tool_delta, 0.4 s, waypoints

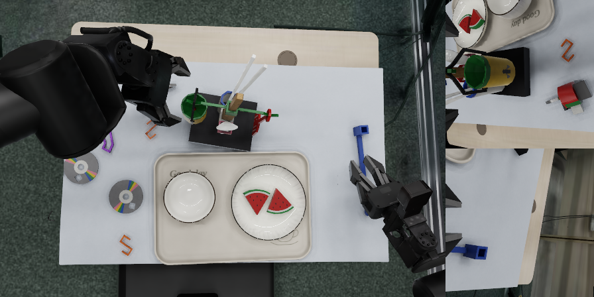R 384 790 8, -25 58 77, 95 0 31, 30. L -28 644 131, 48 87 -8, 18 -1 98, 78. Camera 867, 8 100 6, 100 -8 0

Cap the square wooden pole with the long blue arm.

R460528488477496514501 L500501499500499500501
